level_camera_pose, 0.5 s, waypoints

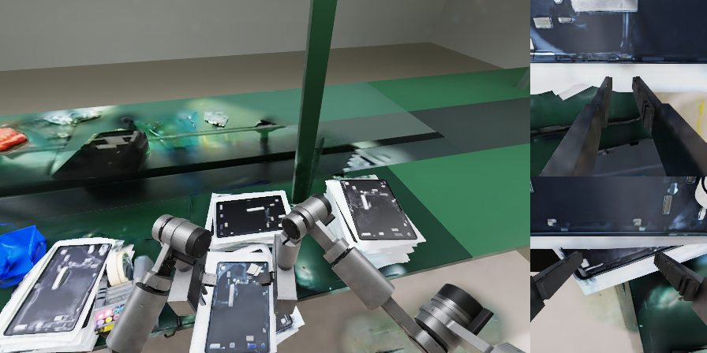R 32 696 301, -7 100 0, 0 0 100, 75. L -168 696 300, 7 100 1, 1 1 -100, 21. Base. Camera 754, 0 66 75, 100 0 0
R508674325493600500500500600075 L458674325507600501501501400021 B500500500

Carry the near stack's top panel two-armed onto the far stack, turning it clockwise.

R507679325493600501500499600074 L459679324508600501501501400073
